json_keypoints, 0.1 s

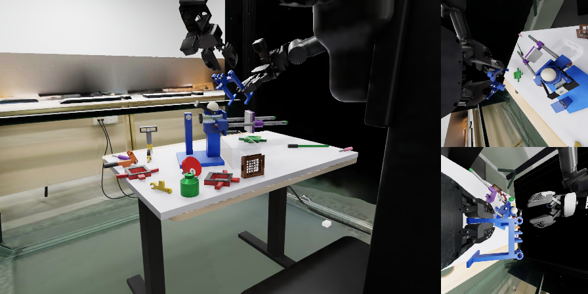R 489 -44 227, -12 88 -47, 99 6 -14, 12. L 470 55 319, 20 -67 -72, 90 41 -14, 46. Camera -407 690 313, 79 -55 -26, -57 -82 0
{"right": {"points": [503.3, -148.9, 283.1, 472.9, -44.7, 229.6, 504.6, -42.7, 225.0]}, "left": {"points": [447.0, 135.2, 404.7, 500.3, 68.8, 313.9, 440.7, 41.3, 323.2]}}

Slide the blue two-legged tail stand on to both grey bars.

{"right": {"points": [499.6, -158.9, 309.5, 467.8, -49.4, 270.7, 487.5, -46.4, 268.1]}, "left": {"points": [487.5, 144.6, 427.9, 533.6, 66.8, 342.2, 469.7, 48.2, 351.0]}}
